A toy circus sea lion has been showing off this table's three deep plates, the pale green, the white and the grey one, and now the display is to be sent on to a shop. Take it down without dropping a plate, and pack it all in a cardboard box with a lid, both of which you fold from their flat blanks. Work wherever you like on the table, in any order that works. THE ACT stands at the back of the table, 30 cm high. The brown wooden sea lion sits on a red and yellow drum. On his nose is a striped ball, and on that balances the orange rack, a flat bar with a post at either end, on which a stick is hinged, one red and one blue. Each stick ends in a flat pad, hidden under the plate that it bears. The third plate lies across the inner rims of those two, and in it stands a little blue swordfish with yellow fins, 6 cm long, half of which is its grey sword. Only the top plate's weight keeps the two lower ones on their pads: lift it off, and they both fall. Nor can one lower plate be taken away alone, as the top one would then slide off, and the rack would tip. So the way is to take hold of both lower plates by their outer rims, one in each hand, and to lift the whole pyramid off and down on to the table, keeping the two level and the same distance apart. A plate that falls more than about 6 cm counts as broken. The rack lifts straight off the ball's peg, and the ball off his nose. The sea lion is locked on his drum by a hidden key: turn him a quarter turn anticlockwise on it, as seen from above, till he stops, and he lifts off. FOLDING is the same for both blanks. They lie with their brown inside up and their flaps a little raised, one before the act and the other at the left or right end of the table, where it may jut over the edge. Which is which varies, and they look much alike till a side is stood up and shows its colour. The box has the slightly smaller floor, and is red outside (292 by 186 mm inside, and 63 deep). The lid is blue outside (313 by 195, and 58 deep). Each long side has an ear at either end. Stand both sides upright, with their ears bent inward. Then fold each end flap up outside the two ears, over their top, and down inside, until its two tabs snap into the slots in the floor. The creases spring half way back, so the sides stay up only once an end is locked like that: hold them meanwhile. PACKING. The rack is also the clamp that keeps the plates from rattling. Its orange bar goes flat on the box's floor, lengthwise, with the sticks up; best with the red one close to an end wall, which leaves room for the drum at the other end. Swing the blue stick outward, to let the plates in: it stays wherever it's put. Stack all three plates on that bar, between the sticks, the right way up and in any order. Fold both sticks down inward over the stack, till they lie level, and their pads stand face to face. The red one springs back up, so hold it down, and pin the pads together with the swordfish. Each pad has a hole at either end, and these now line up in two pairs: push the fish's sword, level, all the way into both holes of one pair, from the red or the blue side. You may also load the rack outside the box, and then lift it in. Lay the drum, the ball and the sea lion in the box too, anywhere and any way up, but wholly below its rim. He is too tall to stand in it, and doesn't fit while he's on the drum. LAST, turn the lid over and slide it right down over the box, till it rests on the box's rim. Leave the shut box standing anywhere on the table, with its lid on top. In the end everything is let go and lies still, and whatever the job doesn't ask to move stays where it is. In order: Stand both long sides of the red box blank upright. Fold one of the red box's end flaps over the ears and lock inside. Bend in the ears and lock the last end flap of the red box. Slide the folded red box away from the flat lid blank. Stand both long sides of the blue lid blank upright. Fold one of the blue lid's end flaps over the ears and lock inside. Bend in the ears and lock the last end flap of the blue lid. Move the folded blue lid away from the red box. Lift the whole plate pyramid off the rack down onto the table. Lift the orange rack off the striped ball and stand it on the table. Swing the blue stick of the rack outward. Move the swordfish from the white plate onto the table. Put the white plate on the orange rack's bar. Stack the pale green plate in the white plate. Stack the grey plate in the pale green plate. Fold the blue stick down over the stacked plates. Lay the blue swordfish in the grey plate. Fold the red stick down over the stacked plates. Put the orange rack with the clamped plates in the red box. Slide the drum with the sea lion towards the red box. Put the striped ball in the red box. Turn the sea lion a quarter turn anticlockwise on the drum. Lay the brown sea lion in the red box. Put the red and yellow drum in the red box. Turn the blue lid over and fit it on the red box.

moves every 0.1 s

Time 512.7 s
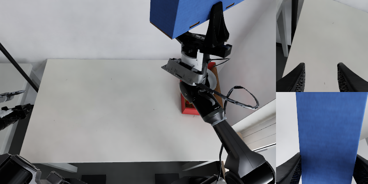C562 R530548325481407530555465425065 L384671323512567573595471511044

R537523510479514497500 L491498502501497502500
R537528508479513497500 L492498502501497502500
R532530510481511497500 L491498502501497502500
R528536512480511496500 L491498502501497503500
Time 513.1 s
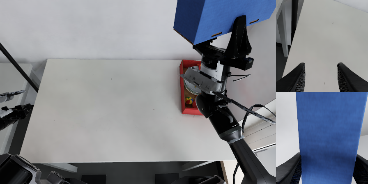C562 R543553323485411543543455422065 L384671323512567573595471511044

R527541513479511496500 L491498502501497502500
R523541514479510496500 L491498502501497502500
R522544516479510496500 L492498502501497502500
R521547517479510496500 L492498502501497502500
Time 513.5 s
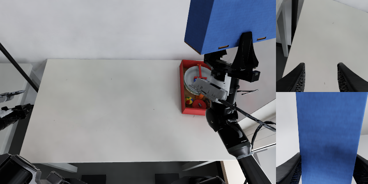C562 R550562322486417554532445423065 L384671323512567573595471511044

R519546518480509497500 L491498502501497502500
R518548519479508497500 L491498502501497502500
R517551519479508496500 L492497502501497502500
R515548518480507497500 L492498502501497502500
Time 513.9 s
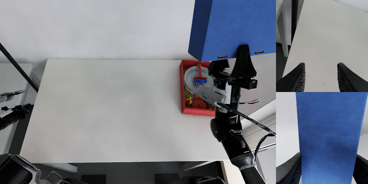C562 R557575324490427568520432430065 L384671323512567573595471511044

R514550519480507496500 L491498502501497502500
R514552519480507496500 L491498502501497503500
R514550517481507497500 L492498502501497503500
R513551516481507497500 L492497502501497502500
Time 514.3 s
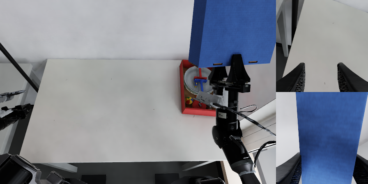C562 R562588328492439579511421440065 L384671323512567573595471512044

R513551515480507497500 L492498502501497502500
R514550515481506497500 L492498502501497502500
R515551514481506498500 L492498502501497502500
R515552513481506498500 L492498502501497502500
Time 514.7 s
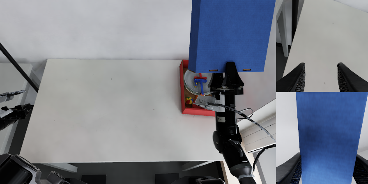C562 R566602331496453588503412453065 L384671323512567573595471512044

R513552512482505498500 L492498502501497502500
R513552511482505498500 L492498502501497502500
R513552510482505499500 L492498502501497502500
R513553510482505499500 L493498502501498502500
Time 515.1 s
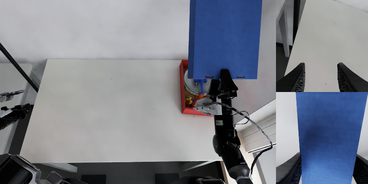C562 R570616333500468595497405468065 L383671323511567573595471513044

R510541508486504500500 L495498501
R511541508486504500500 L496498501
R512546509484504500500 L497498501
R514554510482504500500 L497498501
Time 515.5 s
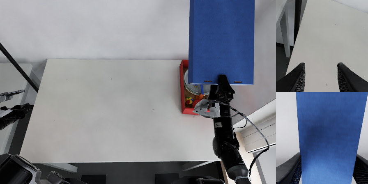C562 R573625334503477597493403477065 L383671323510567573595472513044

R510544508485503501500 L497498501
R509545507485503501500 L497498501
R510546506485503501500 L497498501
R513553506483504501500 L497499500
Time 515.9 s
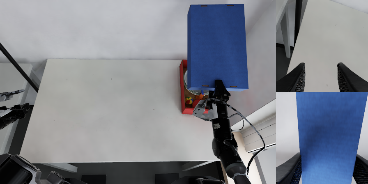C562 R576637336506490599491401490065 L383671324510567573595472513044

R510542505486503502500 L498500500
R510542504486503502500
R511545503485503502500
R512552503483504502500
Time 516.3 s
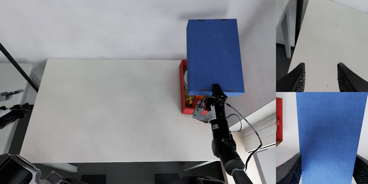C562 R580650337509504599489401505065 L382671324509567574595472513044

R508542502487503502500
R508539501488503502500
R509537500489503503500
R509536499489503503500
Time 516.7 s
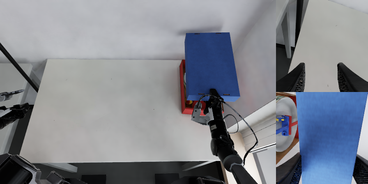C562 R582662338511516598489402518065 L382671324509567574595472513044

R508532499490503503500
R506526499492502503500
R504521498494502502500
R503518498495502502500
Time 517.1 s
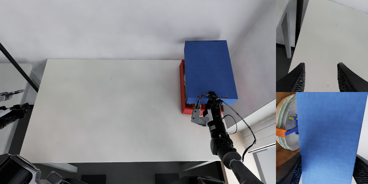C562 R583668338512523596489404525065 L382671324509567574595473513044

R503517497495502503500
R503515498495502503500
R504515497496502503500
R504516497495502503500
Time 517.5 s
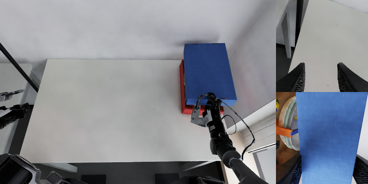C562 R584671338513526596489405528065 L382671324509567574595472513044

R504517497495502503500
R502513497496502503500
R501510497497502503500
R501508497498502503500
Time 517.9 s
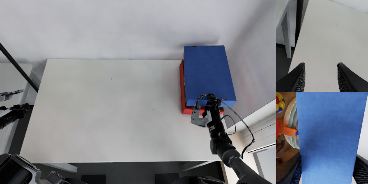C562 R584673338513528595489405530065 L382671324509567574595472513044

R501507497498501503500
R501507497498501503500
R501507497498502503500
R501507498498502503500
R501507498498502503500
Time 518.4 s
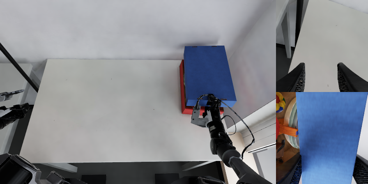C562 R585673337513528595489405530065 L382671324509567574595472513044

R500507497498501503500
R500506497498501503500
R500506497498501503500
R500506497498502503500
R501506497498502503500
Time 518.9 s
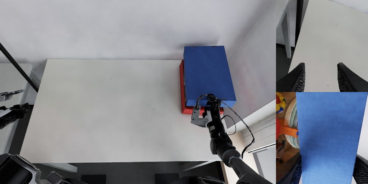C562 R585673338513528595489405530065 L382671324509567574595472513044

R500506497498501503500
R501506497498501503500
R500506498498501503500
R501506497498502503500
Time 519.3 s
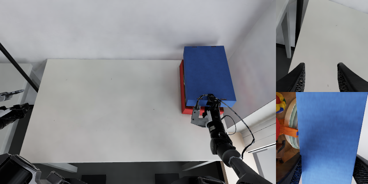C562 R584673338513528595489405530065 L382671324509567574595472513044

R501506497498502503500
R500506497498502503500
R499508499498501502500
R499510501498500502500
R498511502498500502500
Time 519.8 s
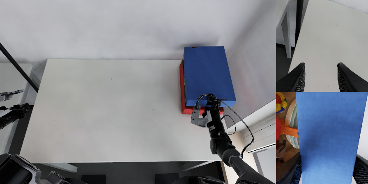C562 R585674338513529595489405530065 L382671324509567574595472513044

R497510503
R497512501498500502500
R498514500497500503500
R499514498497500503500
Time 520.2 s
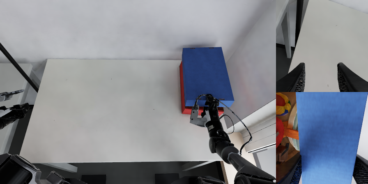C562 R584677339512530595489406531065 L382671324509567574595472513044

R499513497497501503500
R499513497497501503500
R500513497497501504500
R500514497497501504500
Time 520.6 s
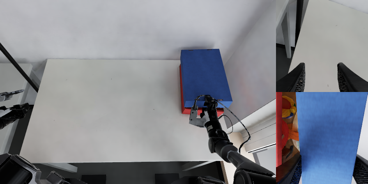C562 R584679339511531594489406533065 L382671324509567574595472513044

R500513497497502504500
R500510497498502503500
R501507497498502503500
R501506496499502502500
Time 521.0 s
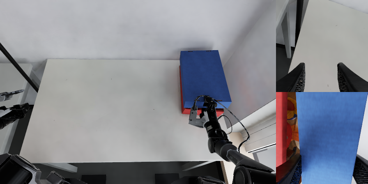C562 R584681339510532594490406533065 L382671324509567574595472513044

R500506496498501502500
R500505496498501502500
R500505496498501502500
R501505497498502503500
R501506497498502503500
R501505496498502503500
R501505496498502503500
R500505497498502503500
R500505497498502503500
R500506497498501502500
R501506496498502502500
R501505496498502503500
R503504493499502503500
R505502490499502503500
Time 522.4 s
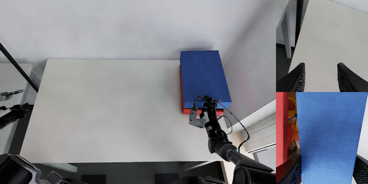C562 R584681339511533594490406534065 L382671324509567574595472513044

R508502487499502503500
R508502486500502503500
R506507489499502506500
R504511492499502508500
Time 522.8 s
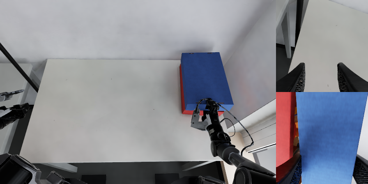C562 R585682336510533594491406533065 L382671324509567574595472513044

R504512494499503510500
R504513494499503510500
R504514495499503510500
R503514495499503510500
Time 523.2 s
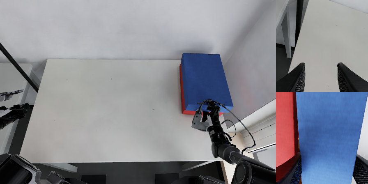C562 R586684336508532594499405532065 L382671324509567574595472513044

R503514494499503508500
R502514494499503506500
R501514494500503503500
R500514494500503502500
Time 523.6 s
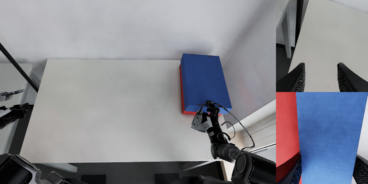C562 R586686335507531595503405531065 L382671324509567574595472513044

R501514494
R501514494498502502500
R501513494498502502500
R500513495497502502500
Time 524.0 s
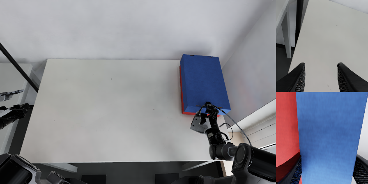C562 R586689335507530595503405530065 L382671324509567574595472513044

R500514495497502502500
R499512495498502501500
R499509495
R500504495
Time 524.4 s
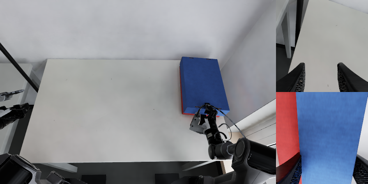C562 R586692335508532594503405532065 L382671324509567574595472513044

R500501495
R500500495
R500500495
R500500495
R499500495
R499500495
R499500495
R499500495
R499500495
R499500495
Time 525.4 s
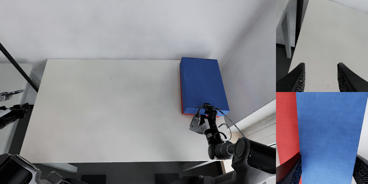C562 R586693335508532594503405532065 L382671324509567574595472513044

R500499496
R500499497
R500497499
R500496500
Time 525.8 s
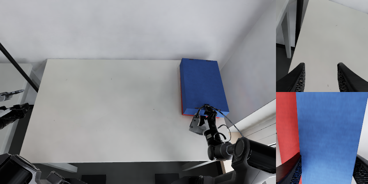C562 R586693334509533594503406533065 L382671324509567574595472513044

R500496500
R500496500
R500496500
R500496500
R499496500
R500496500
R500496500502500501525
R500496500502500501525
R500495501502500501515
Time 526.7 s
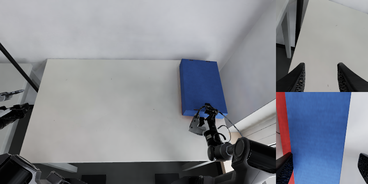C562 R586694333508534594504406534089 L382671324509567574595472513044

R501494502503500501500
R501494502
R501494502
R499497494501500500500
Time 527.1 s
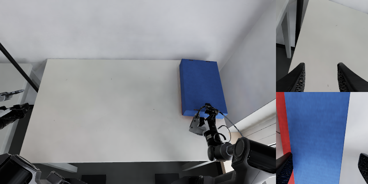C562 R586694333509535593504406534089 L382671324509567574595472513044

R497501486499500499500
R497499476497500499500
R498493470498500499500
R499483477500499499500
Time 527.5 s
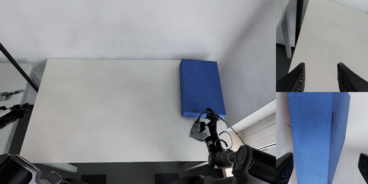C562 R586693327510535593504406535089 L382671324509567574595472513044

R499480485499499500500
R501478491497499501500
R504479493495500501500
R506476495495500501500
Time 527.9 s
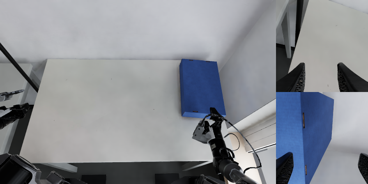C562 R585680323507528596504404528089 L382671324509567574595472513044

R507473495496501501500
R509479495495502501500
R511486495495504500500
R514497496494506500500
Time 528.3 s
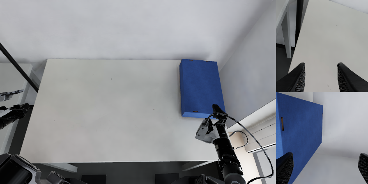C562 R582670322502525597502403525089 L382671324509567574595472513044

R516503498494507500500
R518507499494508500500
R518508500494508500500
R518508500494508500500
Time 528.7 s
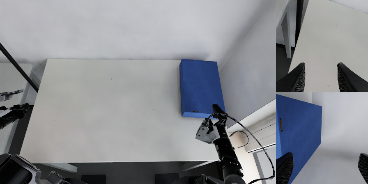C562 R582670321502525597502403525089 L382671324509567574595472513044

R518508499494508500500
R518508499494508500500
R518508500494508500500
R518508500494508500500
R518508500494508500500
R517508500494508500500
R517508500494508500500
R518508500494508500500
R518508500494508500500
R517508500494508500500
R517508500494508500500
R517508500494507500500
R518508500494508500500
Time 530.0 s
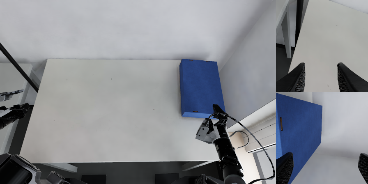C562 R583670321502526597502403526089 L382671324509567574595472513044

R517508500494507500500
R517507500494507500500
R517507500494508500500
R517507500494508500500
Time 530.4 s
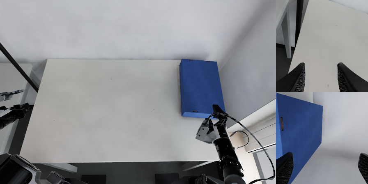C562 R583670321502526597502403526089 L382671324509567574595472513044

R517507500494508500500
R517507500495508500500
R517507500495508501500
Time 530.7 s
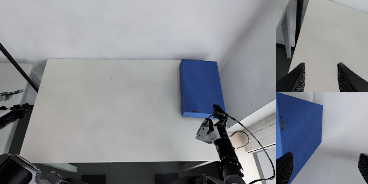C562 R583670321502526597502403526089 L382671324509567574595472513044

done
